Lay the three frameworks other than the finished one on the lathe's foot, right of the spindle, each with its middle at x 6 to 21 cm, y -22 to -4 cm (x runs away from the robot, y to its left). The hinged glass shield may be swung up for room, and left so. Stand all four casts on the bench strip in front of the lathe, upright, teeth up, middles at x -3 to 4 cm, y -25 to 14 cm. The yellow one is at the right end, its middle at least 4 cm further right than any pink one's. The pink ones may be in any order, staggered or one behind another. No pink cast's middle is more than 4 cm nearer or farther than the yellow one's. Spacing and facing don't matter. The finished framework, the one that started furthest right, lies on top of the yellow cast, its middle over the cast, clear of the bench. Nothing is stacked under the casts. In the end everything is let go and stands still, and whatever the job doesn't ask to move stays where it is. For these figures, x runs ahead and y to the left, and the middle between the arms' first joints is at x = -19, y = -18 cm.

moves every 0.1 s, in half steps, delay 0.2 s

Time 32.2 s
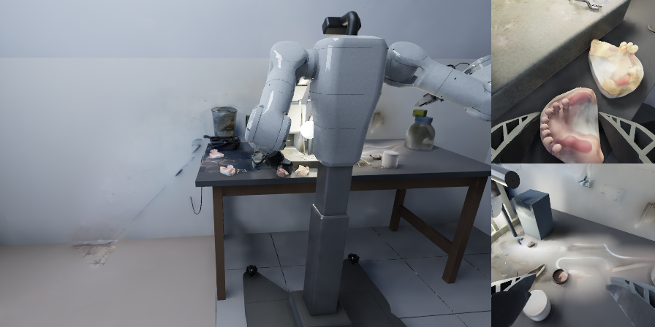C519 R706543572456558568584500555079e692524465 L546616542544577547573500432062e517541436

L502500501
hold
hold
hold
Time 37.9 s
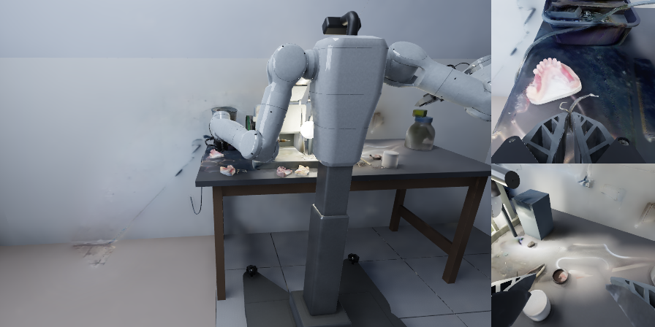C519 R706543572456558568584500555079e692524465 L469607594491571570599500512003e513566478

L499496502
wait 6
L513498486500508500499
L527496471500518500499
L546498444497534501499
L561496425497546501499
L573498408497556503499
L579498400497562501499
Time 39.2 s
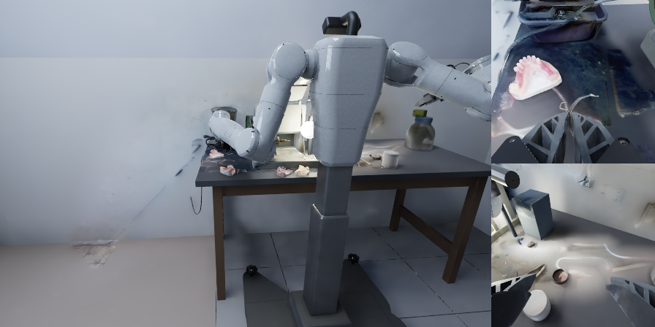C519 R706543572456558568584500555079e692524465 L477605587505570571600500493003e509562470

L582496395497564501499
L583496393498566504499
L587496397499564502499
L588496400497560501499
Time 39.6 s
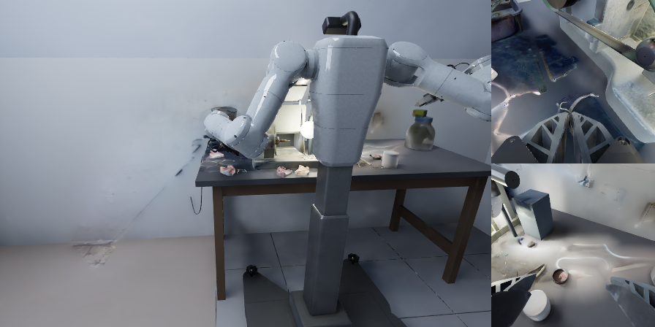C519 R706543572456558568584500555079e692524465 L495603568536570561586500449003e502551454

L602492422501540498499
L613492442504522495499
L626492477510496493499
L627490506510472492499
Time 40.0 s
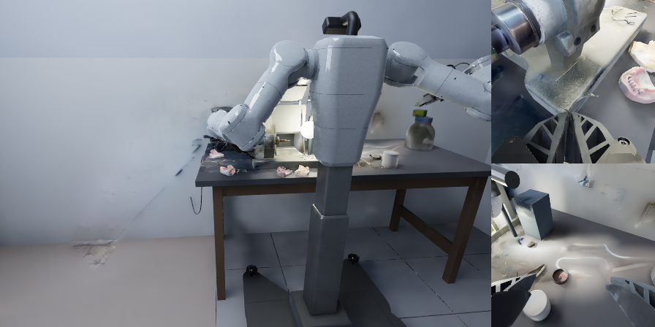C519 R706543572456558568584500555079e692524465 L518601550557569545561502421003e504543444

L617488524510460487499
L601490534510456487499
L593492537510454487499
L595490538510452487499
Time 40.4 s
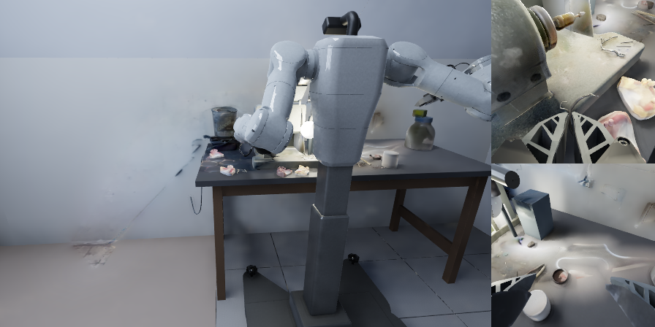C519 R706543572456558568584500555079e692524465 L539600555544562565581504441003e524543436

L590494548510458489499
L589496559508466488499
L558512551504482491499
L532526539503496495499
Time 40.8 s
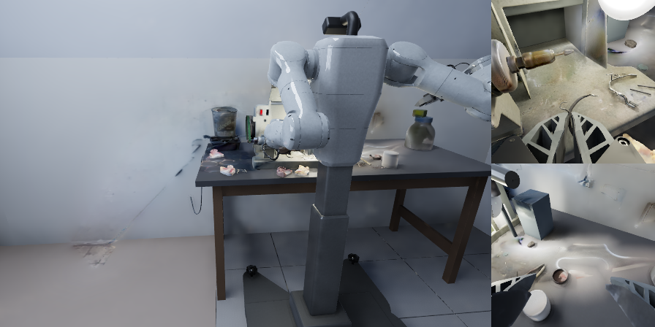C519 R706543572456558568584500555079e692524465 L553599563527555579594503466003e543543435

L508532521
L503526508
L500516500500500500514
L498508499498500499513
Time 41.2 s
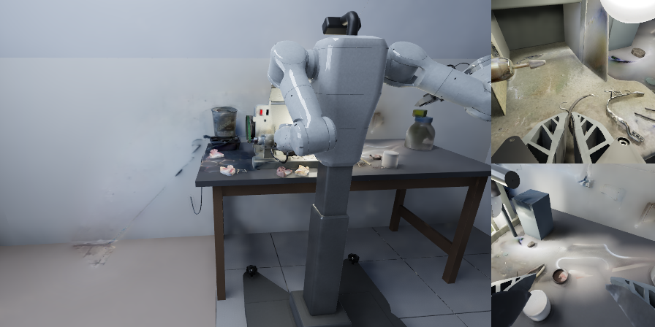C519 R706543572456558568584500555079e692524465 L559603570525553581596501471003e549547440

L498504499498500499509
hold
hold
hold
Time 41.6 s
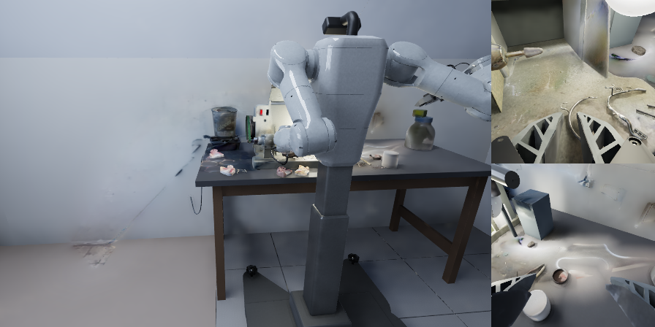C519 R706543572456558568584500555079e692524465 L559605570525553581596500471014e549547439

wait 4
L497490488
L493480472
L477470459499496502500
L465466448497492501500
L429484443491478500511
L398504439487466500511
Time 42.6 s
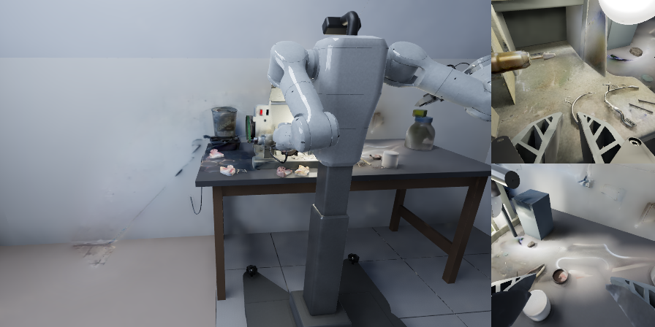C519 R706543572456558568584500555079e692524465 L555599563523554581596500473014e551540435

L385516435484460501506
L383518434484460501500
L383516434484460501500e511466485
L382516436484460501500e503476488
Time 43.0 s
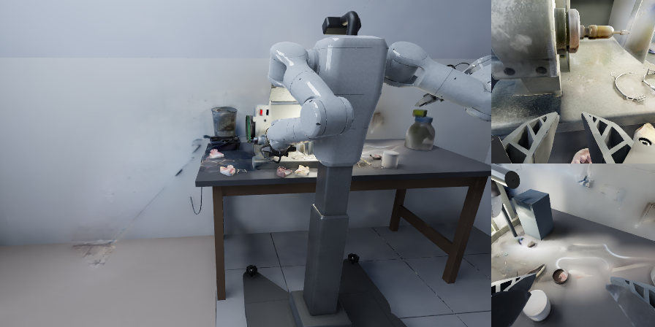C519 R706543572456558568584500555079e692524465 L534601551502561579600497500024e555530429

L396514443486466502500
L405512449488468503500
L429508463490476502500e493498497
L454502476495486502500e479498493
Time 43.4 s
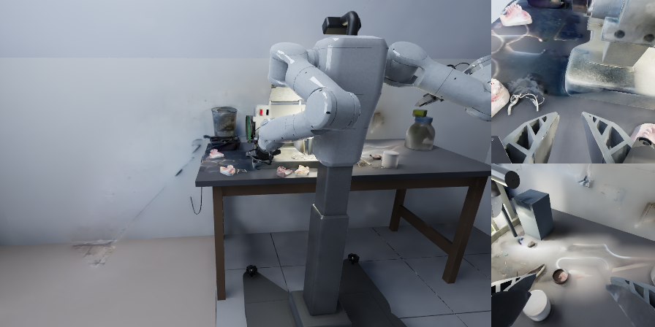C519 R706543572456558568584500555079e692524465 L514604540484569571597499523024e558527428

L479500488
L494500495
hold
hold
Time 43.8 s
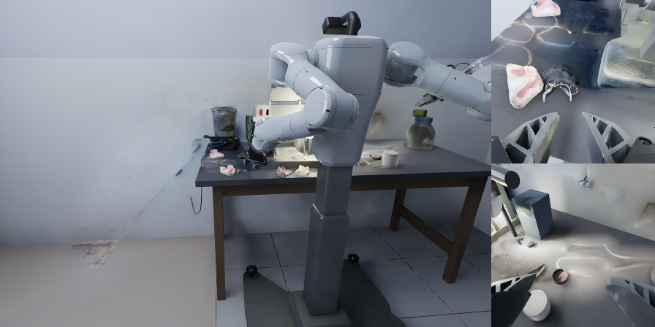C519 R706543572456558568584500555079e692524465 L506605536477571567595500532024e556528428

hold
L495512515
L490522531
L483528547
L479532554e461566528
L484530543e465552523
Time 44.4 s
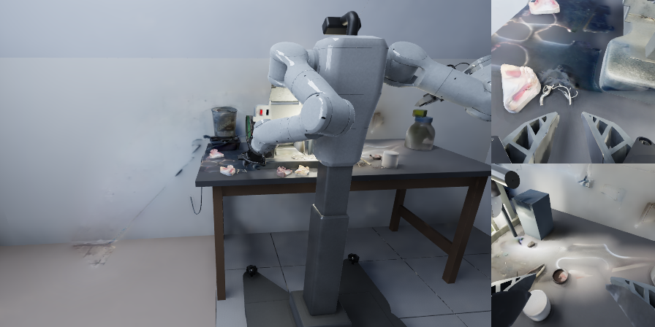C519 R706543572456558568584500555079e692524465 L504609540477571566595500532024e554533431

L493528530
L499528513
L499524506
L501516503500500500490
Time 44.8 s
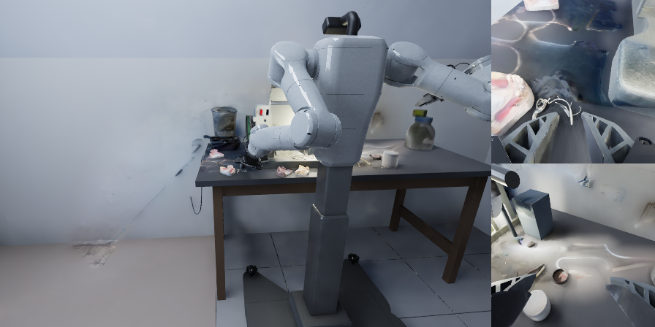C519 R706543572456558568584500555079e692524465 L502614547477571567595500532024e549541434

L499508502500500500490
L500504500500500500480
L500502500500500500485
hold
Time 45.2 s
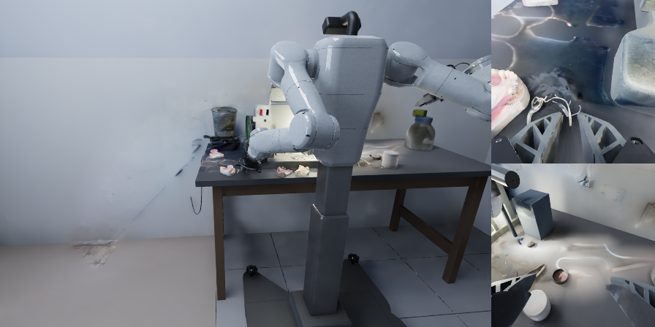C519 R706543572456558568584500555079e692524465 L502616547477571567595500532006e549542435

hold
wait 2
L501482498
L501460498
L499446502
